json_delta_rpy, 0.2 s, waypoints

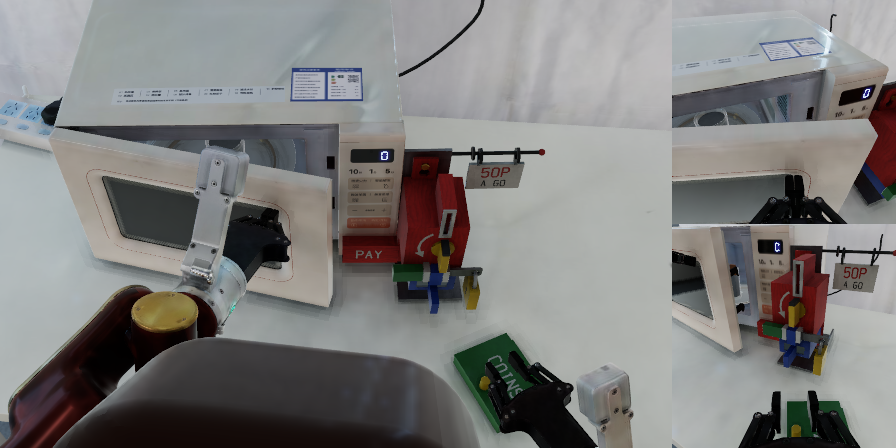R 420 -185 115, 85 50 -16, 50 -86 0, 25. L 556 104 204, 91 -23 -36, -24 -97 1, 0. Camera -46 -22 939, 63 5 -78, 8 -100 0

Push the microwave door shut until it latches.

{"right": {"position": {"x": 0.0, "y": 0.0, "z": -0.1}, "rotation": {"roll": 0.0, "pitch": -0.1, "yaw": 0.0}}, "left": {"position": {"x": 18.6, "y": -14.9, "z": -5.7}, "rotation": {"roll": 0.4, "pitch": -1.0, "yaw": 0.0}}}
